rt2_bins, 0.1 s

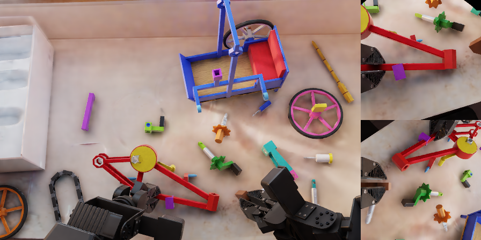R 273 -98 51, 34 47 -81, 69 -71 -13, 14. L 282 115 29, 32 -24 -92, -91 21 -37, 12. Camera 159 0 909, 32 6 -94, 2 -100 -6

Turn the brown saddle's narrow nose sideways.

0 128 128 127 128 128 128 255 128 128 128 128 128 128 255
